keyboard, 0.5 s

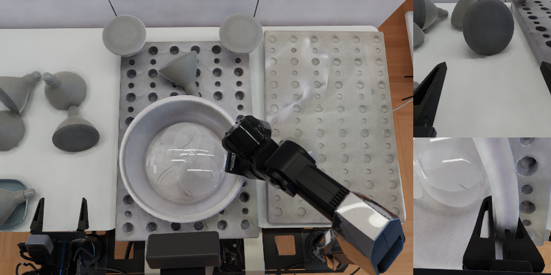R 82 753 79, -25 97 5, 95 26 -18, 10. L -342 774 -6, -1 8 100, 100 -1 1, 97. Camera 868, 1 98 20, 100 -1 0

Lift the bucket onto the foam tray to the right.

R> d14 r55 w6 e4 l1 x10 L> a20 r11 w22 k7 q8 l11 x51
